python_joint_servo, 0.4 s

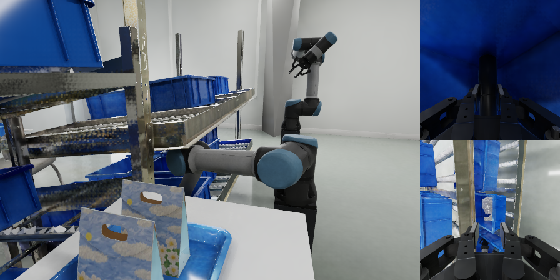R joints -88 -107 100 -81 -134 183, 21 -240 334, 69 0 -72, -72 0 -69, 32. L joints -201 9 53 -207 -115 76, 802 334 -394, 55 -65 -52, -68 2 -74, 23. Camera 59 1494 346, 28 -92 -26, -96 -29 0
right.servo_j([-1.530, -1.865, 1.753, -1.421, -2.331, 3.197])
right.gripper.move(0.032)
left.servo_j([-3.501, 0.158, 0.920, -3.610, -2.002, 1.328])
left.gripper.move(0.023)

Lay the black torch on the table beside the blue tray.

right.gripper.move(0.031)
left.servo_j([-3.496, 0.167, 0.907, -3.752, -2.006, 1.122])
left.gripper.move(0.000)
